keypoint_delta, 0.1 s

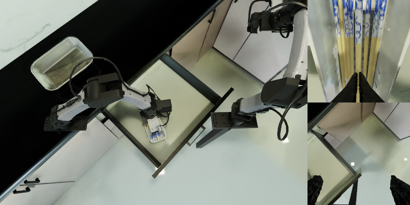R 404 581 527, -3 90 44, 100 2 2, 94. L -30 1020 298, -1 100 0, -94 -1 -35, 5. Camera 894, -1 93 36, 100 1 0

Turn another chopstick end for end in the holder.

R500500500 L500533502504500503495500500
